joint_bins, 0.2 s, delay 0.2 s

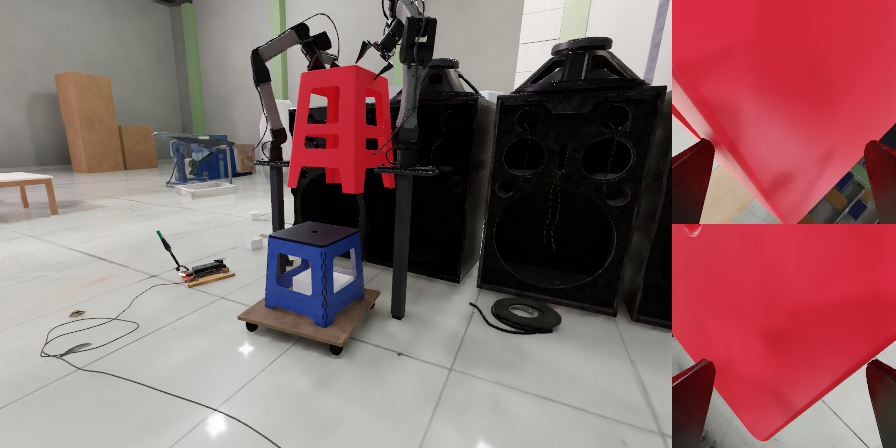R joints 41 76 111 -97 -34 26, 72 -109 938, -8 68 -73, 37 -66 -66, 87. L joints -38 75 106 -97 36 -37, 74 107 929, -10 -67 -74, -13 -73 67, 87. Camera -1141 -804 684, 80 55 -24, 57 -82 0

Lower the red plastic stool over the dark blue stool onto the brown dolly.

131 127 128 127 130 130 255 124 128 131 125 126 126 255
